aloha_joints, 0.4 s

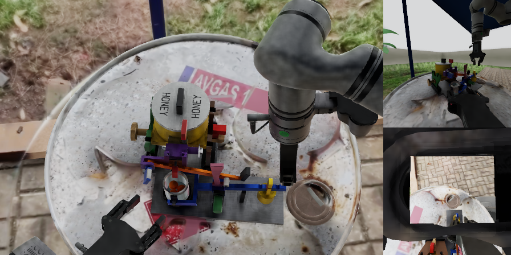R joints 92 80 -130 -66 -89 -105 -28, 348 -113 147, -1 -15 -99, -100 5 0, 23. L joints 44 -124 96 104 75 59 281, 291 120 80, 79 -59 -17, -60 -80 1, 52. Camera 12 29 846, 51 2 -86, 4 -100 0
[0.767, -2.166, 1.677, 1.815, 1.301, 1.036, 4.904, 0.79, 1.614, 1.403, -2.266, -1.159, -1.552, -1.840, -0.484, 0.35]

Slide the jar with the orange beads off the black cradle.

[0.704, -2.158, 1.740, 1.799, 1.311, 0.932, 4.899, 0.81, 1.549, 1.446, -2.305, -1.184, -1.597, -1.775, -0.481, 0.37]
